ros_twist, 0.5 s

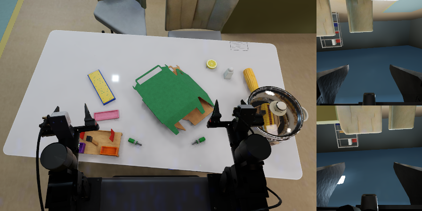R 247 -250 339, 99 -1 -11, 1 100 5, 84. L 244 265 345, 99 10 -8, -10 99 5, 84. Camera -3 -4 912, 40 -2 -92, -4 -100 0

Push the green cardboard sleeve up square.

right_twist: {linear: {x: 0.060, y: -0.010, z: -0.079}, angular: {x: -0.04, y: 0.38, z: 0.10}}
right_gripper: {position: 0.084}
left_twist: {linear: {x: 0.018, y: -0.065, z: -0.063}, angular: {x: 0.16, y: 0.40, z: -0.22}}
left_gripper: {position: 0.084}
